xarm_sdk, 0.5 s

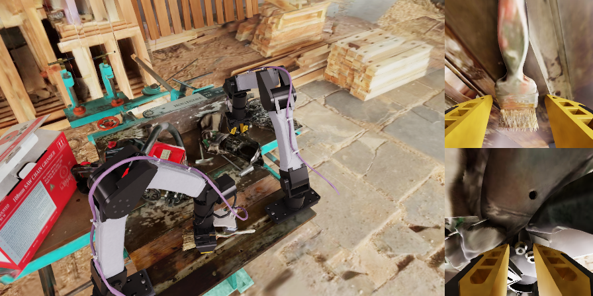R 416 -351 43, 5 -1 -100, -23 -97 0, 31. L 45 8 13, 0 2 -100, -93 38 1, 74. Camera -432 224 837, 65 -38 -66, -51 -86 0
right.set_servo_cartesian([415.9, -350.8, 42.8, 179.9, -2.8, -13.4])
right.set_gripper_position(279)
left.set_servo_cartesian([44.6, 8.0, 12.6, 179.5, 0.9, -112.2])
left.set_gripper_position(673)

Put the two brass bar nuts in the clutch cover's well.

right.set_gripper_position(275)
left.set_servo_cartesian([45.4, 2.7, 20.6, 180.1, -0.3, -112.2])
left.set_gripper_position(666)
